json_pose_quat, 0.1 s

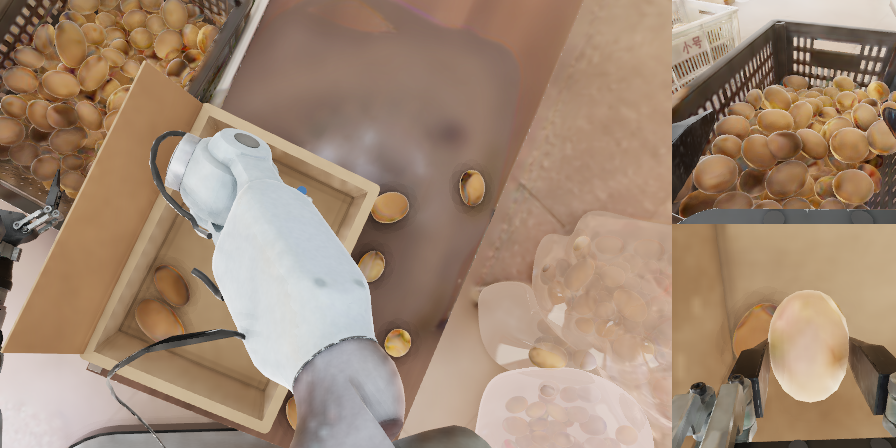R 498 -108 128, 3 4 -100, -92 38 -1, 48. L 543 207 103, 95 -16 -27, -16 -99 0, 101. Camera 437 -155 1000, 2 -12 -99, 0 -99 12
{"right": {"position": [0.498, -0.108, 0.128], "rotation": [0.022, -0.555, 0.832, 0.010], "gripper": 0.048}, "left": {"position": [0.543, 0.207, 0.103], "rotation": [0.051, 0.795, -0.065, 0.600], "gripper": 0.101}}

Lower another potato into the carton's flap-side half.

{"right": {"position": [0.496, -0.090, 0.105], "rotation": [0.024, -0.571, 0.821, 0.015], "gripper": 0.036}}
